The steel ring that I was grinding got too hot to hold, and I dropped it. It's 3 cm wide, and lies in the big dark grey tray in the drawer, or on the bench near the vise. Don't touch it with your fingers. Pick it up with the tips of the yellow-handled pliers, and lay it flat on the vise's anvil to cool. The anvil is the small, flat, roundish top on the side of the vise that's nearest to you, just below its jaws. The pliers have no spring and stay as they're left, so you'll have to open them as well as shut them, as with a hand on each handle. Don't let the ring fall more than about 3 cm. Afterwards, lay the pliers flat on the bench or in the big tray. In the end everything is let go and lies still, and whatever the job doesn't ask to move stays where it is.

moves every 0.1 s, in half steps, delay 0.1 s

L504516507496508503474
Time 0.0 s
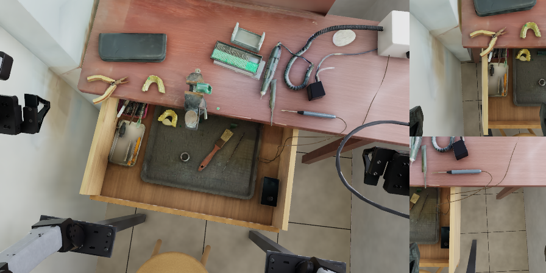C578 R590643272506588548599501485098 L415643300508587548599499485098

L505532515493516506474
L508552527488526511487
L509566535484534513500
L514574538482542514500
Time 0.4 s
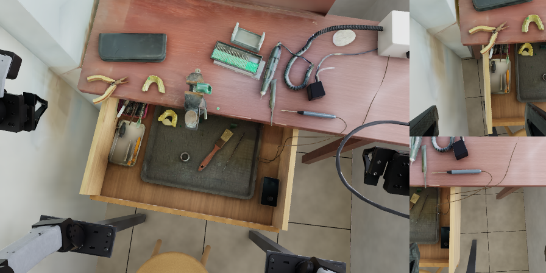C578 R590643272506588548599501485098 L415648303508590544598501479073

L516578539483546516500
L518578539483548516500
L518580539483550518500
L516580538483550518500
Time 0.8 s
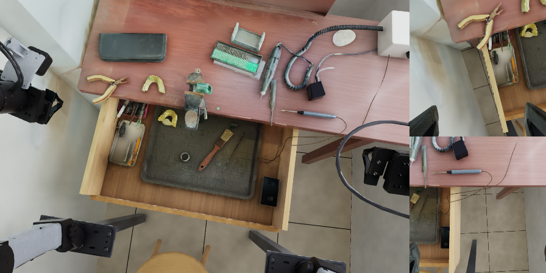C578 R590643272506588548599501485098 L417661309510594532591504458073

L516580538483548518500
L512556526488536513500
L510558527488534513500
L511562532488536513500
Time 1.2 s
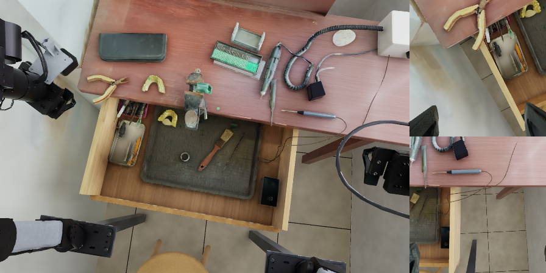C578 R590643272506588548599501485098 L419673315509598520579505439073

L510558531488532513500
L511562532488534513500
L512560540490536512500
L512550538494532511500
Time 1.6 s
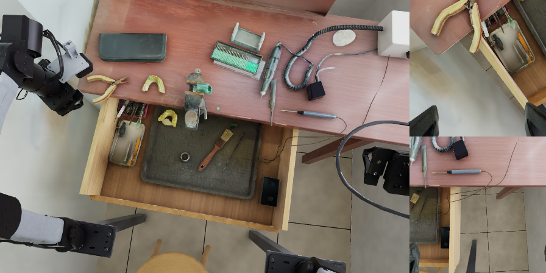C578 R590643272506588548599501485098 L420683318506599510569503428073

L512552540494532511500
L510542541496532511500
L511542543496532509500
L507540535496528509500
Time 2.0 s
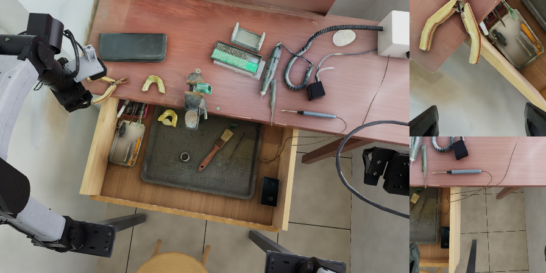C578 R590643272506588548599501485098 L422695322502600501555500417073

L507530531498524509500
L506522527499520506500
L506518527501518506500
L505512523503514504500
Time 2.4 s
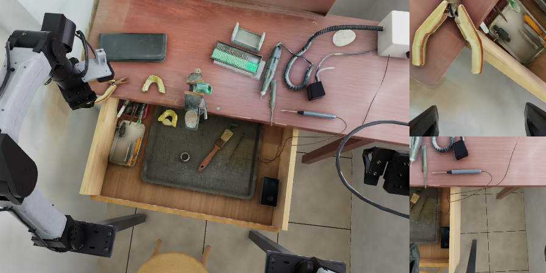C578 R590643272506588548599501485098 L422700324498600497548498412073

L507512523503514504500
L506510521503512504500
L506514521503512504500
L506514519501512504500
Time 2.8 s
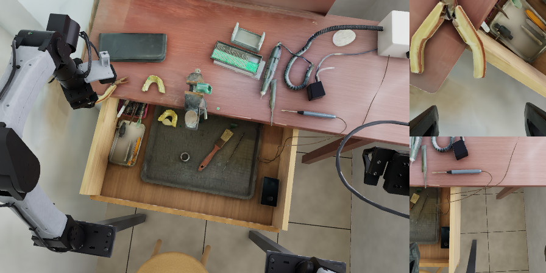C578 R590643272506588548599501485098 L422703325497600496543498410073

L506510517500510502500
L508506517502508502500
L508500517504506501500
L508496517504504501500
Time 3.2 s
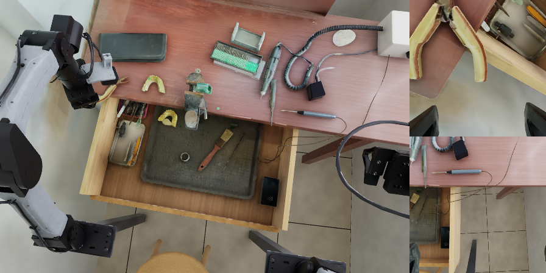C578 R590643272506588548599501485098 L422705325495600495540497408073

L508498517
L506496517
L504498511
L502500508
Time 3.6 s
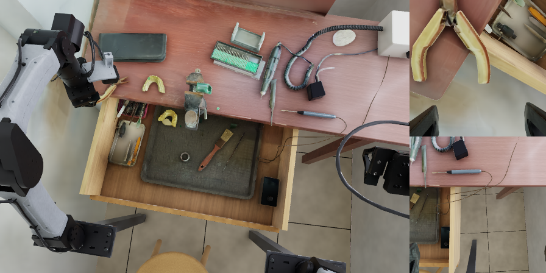C578 R590643272506588548599501485098 L423704326495600496539498408073

L501500504
hold
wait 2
L506518499
L509534496500496500500
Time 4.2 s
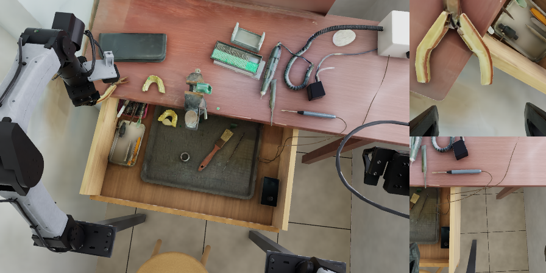C578 R590643272506588548599501485098 L423704328495600498538500408073

L511550485
L506560470492494500500
L502550469490494500500
L500542471490494500500
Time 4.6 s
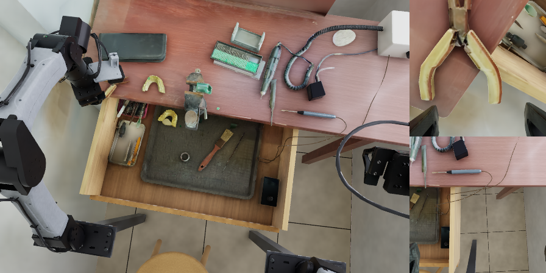C578 R590643272506588548599501485098 L425710329495600500538502408073

L501538475492494500500
L501538475492494500500
L499538474492494500500
L499530476492494500500
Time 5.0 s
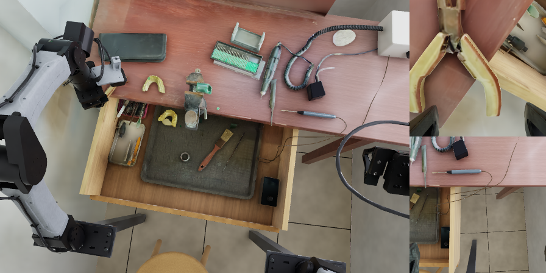C578 R590643272506588548599501485098 L425714329495600500539502408073

L499528476492496500500
L499530476492496500500
L499532476492496500500
L499530474492496500500
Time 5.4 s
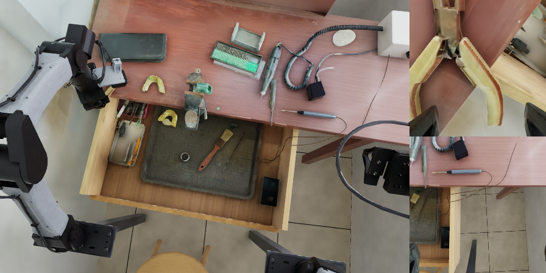C578 R590643272506588548599501485098 L425717329495600500539502408073

L497522476492496500500
L499518476492496500500
L499516478492496500500
L499516478492496500500
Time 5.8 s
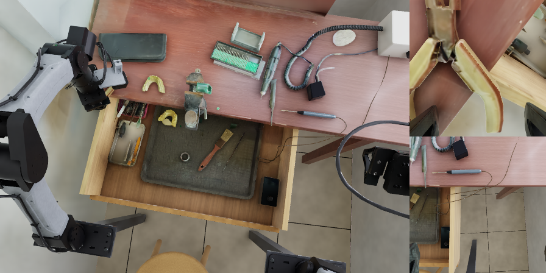C578 R590643272506588548599501485098 L425718328495600500539502408073

L499514478492496500500
L498512482494496499500
L498510482494498499500
L498510482494498499500
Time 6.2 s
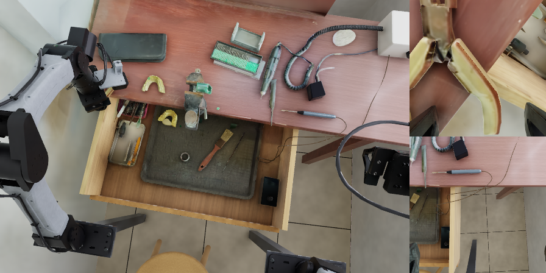C578 R590643272506588548599501485098 L425718328495600499540501408073

L498504482494498499460
L498500482494498499460
L501500484494498499460
L503500483493500497466
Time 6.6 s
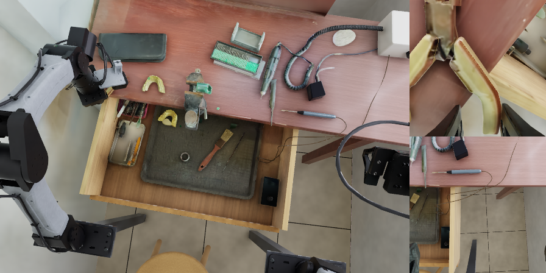C578 R590643272506588548599501485098 L424718328494600500540502409028

L503500485495500497478
L503500487495500497484
L503500487495500497484
L503500487495500497484
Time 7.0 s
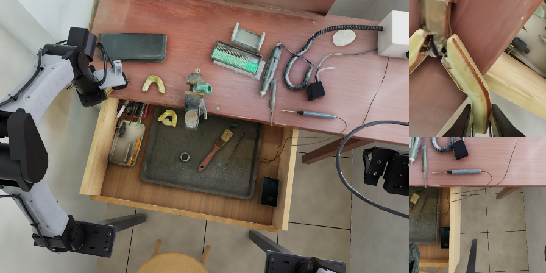C578 R590643272506588548599501485098 L424718328494600500541502409017

L503500487
L501500487
R487508499502500502460 L507476476493494497490
R475516499502502502460 L512454469491488496490
R462522496504504501479 L524440458491476494490
R454518493508506500500 L535432462496466493490
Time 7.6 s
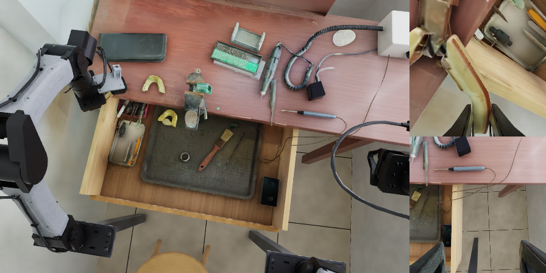C578 R587646272504588547599502486058 L425716320494599489544493410017

R451522490511510502500 L542432467501456494490
R449526490509512502500 L545438462501452494490
R445532489509514504500 L547452460495448495490
R443534489509516504500 L546464458493446495490
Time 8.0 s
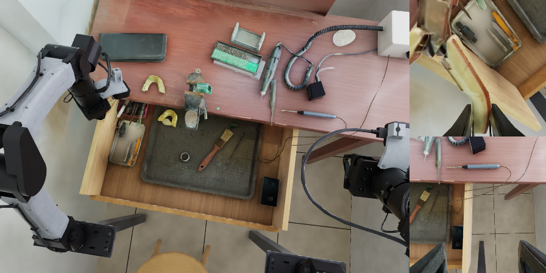C578 R577652272503587550599504487056 L431709310499598479560484421017

R443536489509518504500 L549472461493446495490
R445536491509520504500 L551476461491446496490
R449536492511522504500 L554480464491446496490
R449534492511522504500 L554486466489446494490
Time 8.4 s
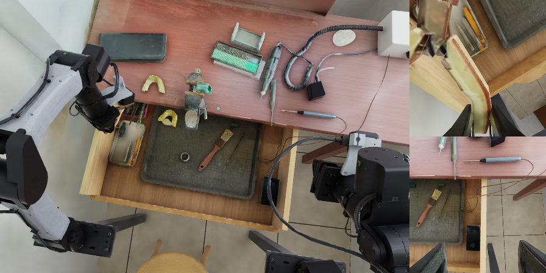C578 R565660270501585552599507486056 L438708301506595469577476441017

R452534494511522504500 L555490470489446494490
R452534496513522503500 L557492472487446495490
R452534496513522503500 L561496477487448495490
R452532496513522503500 L562500483489448494490
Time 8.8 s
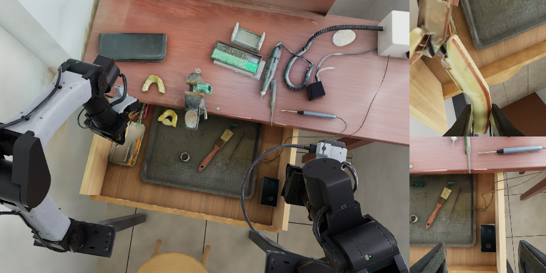C578 R553668269502584554598509484056 L445710292515590459589469466017

R453530498513524505500 L563504489486448493490
R451534500513524505500 L565508489484448493490
R449540502513522503500 L566512492482448492490
R449540502513522503500 L565518491478448492490
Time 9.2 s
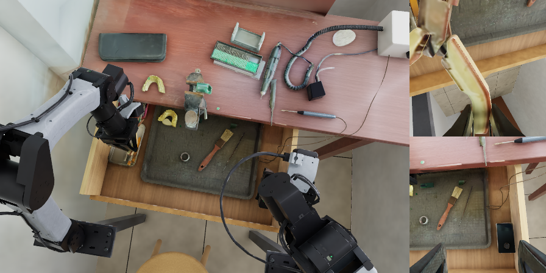C578 R542674267502582558597512480056 L454712287527585455593466491016

R449538502513520503500 L566522492474450493490
R449536502513520503500 L566524492472450494490
R447538501513518503500 L565522497472450492490
R447538501513518503500 L563520499472450492490
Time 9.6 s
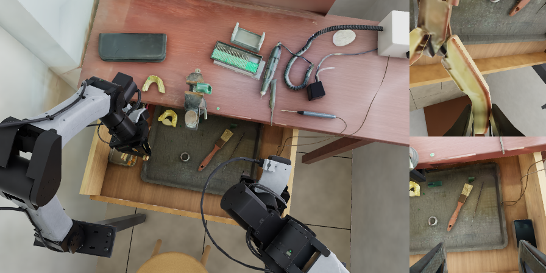C578 R531682266503580560596514476056 L463717284540578453591464518016

R447538501513518503500 L564518501469452490490
R446536503513516505500 L562516503467454490490
R446536503513516505500 L560514506465454489490
R445538501513516503500 L559512508465454489490
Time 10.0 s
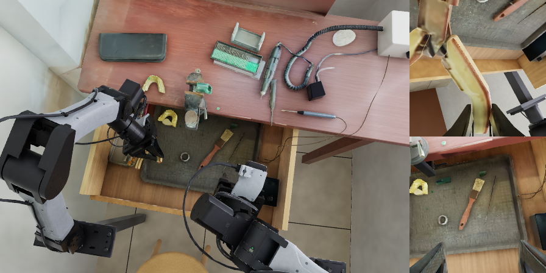C578 R520690265504578562595517473056 L472722283554570453583465543016

R443536502513514503500 L557508509463454489490
R436530505516514507500 L555504509459456490490
R430522508519514510500 L551500512457458491490
R424518510519512510500 L550498514457460489490
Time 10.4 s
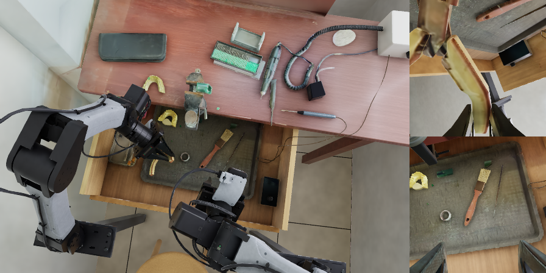C578 R511700264507577563594516470056 L479726284567559456569470566016

R424518510519512510500 L546494517455462489490
R424518510517512511500 L544490517453462489490
R427520511517512511500 L541486520451464490490
R431518512517512511500 L537482519447468493490
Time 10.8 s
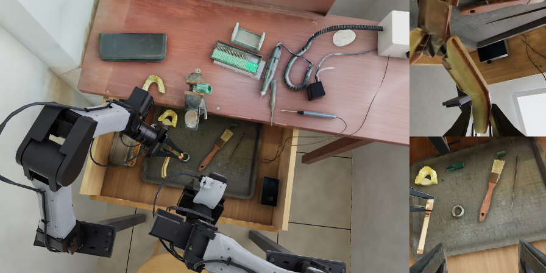C578 R499708263508575566592519467056 L486727286579546460552482584016

R449506513517508511500 L528484515458476494490
R459504517516508509500 L526482517462480494490
R461504520516508509500 L524480519464480493490
R463506520514506507500 L522482518466484495490
